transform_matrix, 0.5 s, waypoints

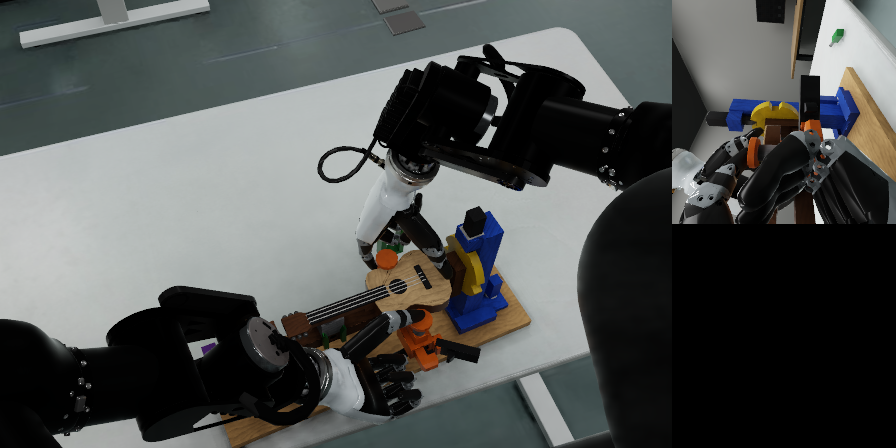R 398 -35 124, -68 -9 -73, 56 58 -59, 87, tips -47 102 183, -42 204 190, -52 124 145, -72 130 134, -91 136 124. L 325 -12 118, 57 -82 -1, -6 -3 -100, 62, tips 51 99 185, 53 193 195, 55 125 144, 76 130 135, 96 133 126. Camera -14 172 858, 56 -15 -82, -26 -97 0
right matrix: -0.475 0.563 -0.676 0.398 0.810 0.580 -0.087 -0.035 0.343 -0.589 -0.731 0.124; gripper: 0.087; thumb: -0.047 0.102 0.183; index: -0.042 0.204 0.190; middle: -0.052 0.124 0.145; ring: -0.072 0.130 0.134; little: -0.091 0.136 0.124
left matrix: -0.820 -0.058 0.569 0.325 -0.568 -0.029 -0.822 -0.012 0.064 -0.998 -0.009 0.118; gripper: 0.062; thumb: 0.051 0.099 0.185; index: 0.053 0.193 0.195; middle: 0.055 0.125 0.144; ring: 0.076 0.130 0.135; little: 0.096 0.133 0.126

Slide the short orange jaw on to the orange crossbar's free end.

right matrix: -0.475 0.562 -0.677 0.398 0.810 0.581 -0.087 -0.035 0.344 -0.589 -0.731 0.124; gripper: 0.091; thumb: -0.047 0.103 0.182; index: -0.042 0.203 0.190
left matrix: -0.823 -0.057 0.565 0.333 -0.564 -0.033 -0.825 -0.012 0.066 -0.998 -0.005 0.119; gripper: 0.018
